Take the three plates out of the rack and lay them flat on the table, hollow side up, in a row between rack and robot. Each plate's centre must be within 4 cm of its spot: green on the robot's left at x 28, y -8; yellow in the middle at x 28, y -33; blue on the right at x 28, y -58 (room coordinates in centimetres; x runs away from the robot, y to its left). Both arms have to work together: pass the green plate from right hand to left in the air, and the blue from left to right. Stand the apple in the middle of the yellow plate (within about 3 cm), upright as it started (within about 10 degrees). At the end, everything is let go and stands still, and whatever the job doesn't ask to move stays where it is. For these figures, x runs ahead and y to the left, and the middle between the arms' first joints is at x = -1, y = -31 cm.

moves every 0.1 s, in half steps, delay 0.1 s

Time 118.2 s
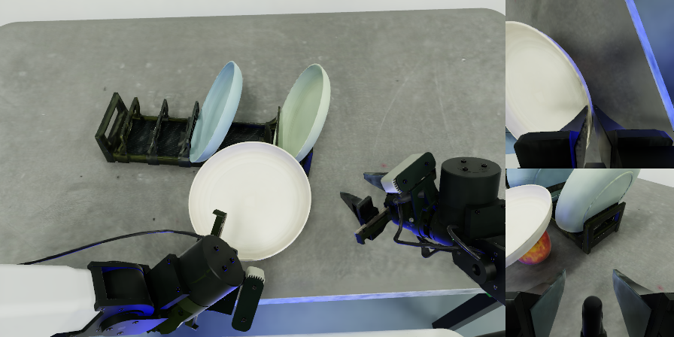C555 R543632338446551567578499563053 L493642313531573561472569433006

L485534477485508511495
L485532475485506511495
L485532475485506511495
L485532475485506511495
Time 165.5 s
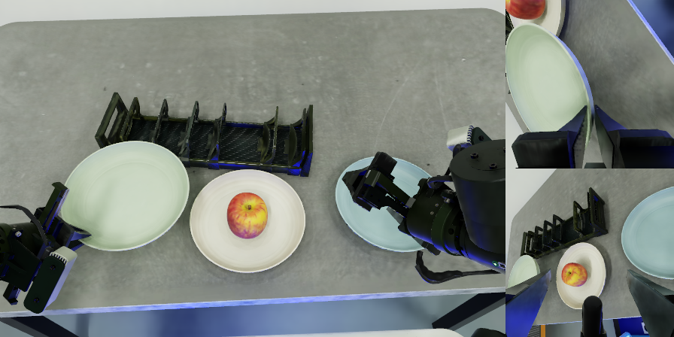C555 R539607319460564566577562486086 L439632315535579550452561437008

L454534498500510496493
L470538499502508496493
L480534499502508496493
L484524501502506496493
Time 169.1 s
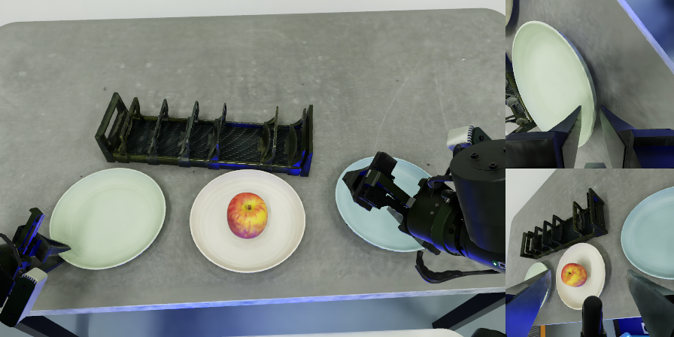C555 R540607319460564566577562486086 L425646315537578550451562439021

L478416463496502502540
L489422472496502502540
L503440480494504500533
L503468488494502500520
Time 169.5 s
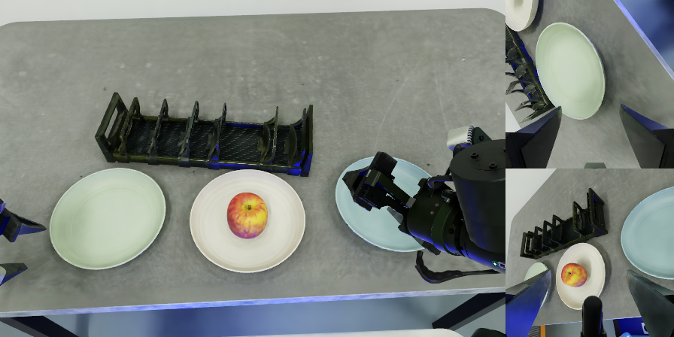C555 R540607319460564566577562486086 L422631311536579550450562439074

L500492492496502500507
L498502494
L496502498
L496502498
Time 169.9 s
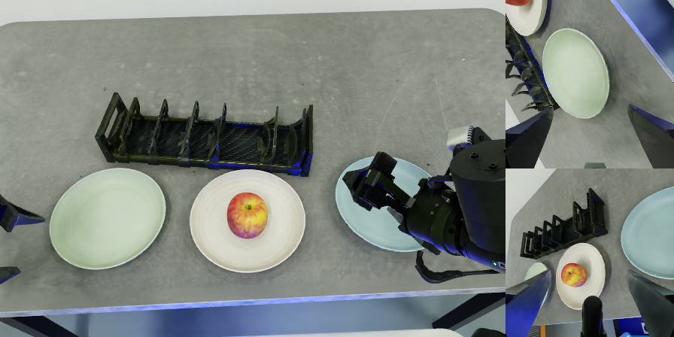C555 R540607319460564566577562486086 L423628310538579549450562439087

L496502498
L496502496
L496502498
hold
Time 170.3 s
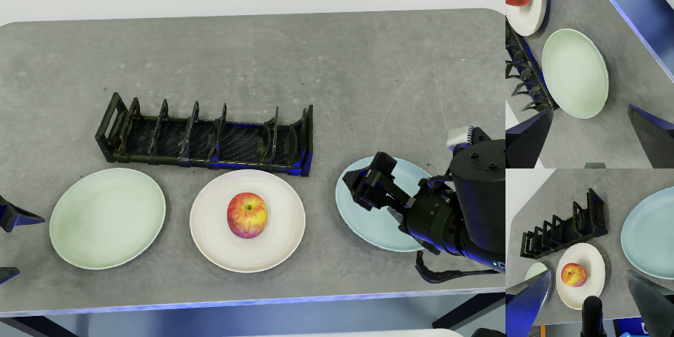C555 R540607319460564566577562486086 L422628310538579549450561439087

hold
hold
hold
hold
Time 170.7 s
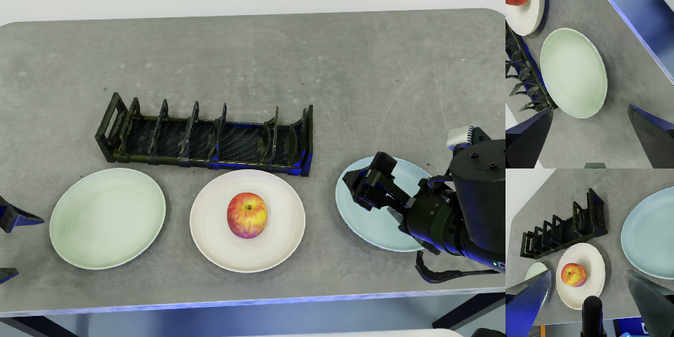C555 R540607319460564566577562486086 L422628310537579548450561439087

hold
hold
hold
hold
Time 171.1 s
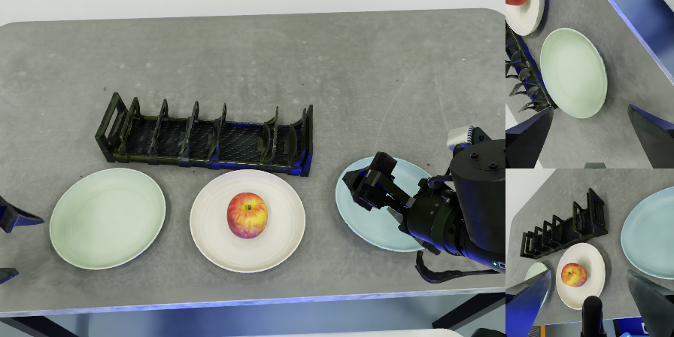C555 R540607319460564566577562486086 L422628310537579548450561439087

hold
hold
hold
hold
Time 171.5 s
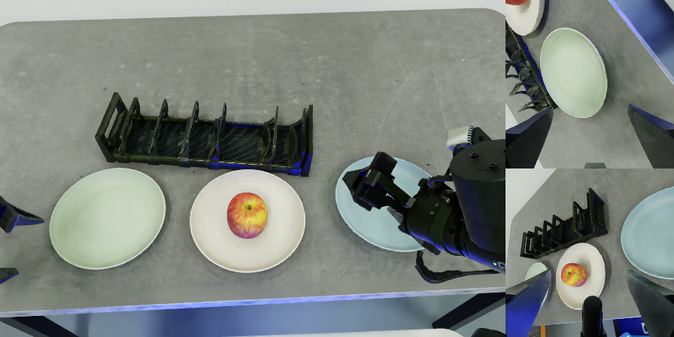C555 R540607319460564566577562486086 L422628310537579548450561439087

hold
hold
hold
hold
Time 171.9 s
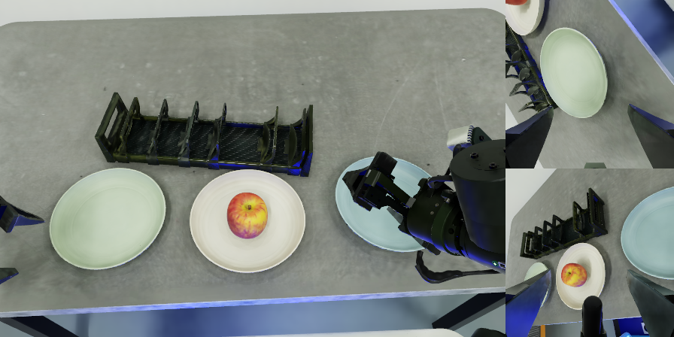C555 R540607319460564566577562486086 L422628310537579548450561439087

done
